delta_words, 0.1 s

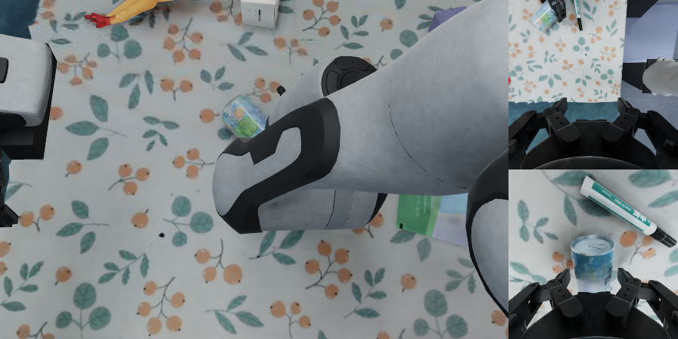R 25 831 398, -22 94 26, -76 0 -65, 78. L -240 565 238, 1 100 -1, 1 -1 -100, 85. Camera 860, 0 92 40, 100 0 0

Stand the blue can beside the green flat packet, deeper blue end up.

R right 0 close 25
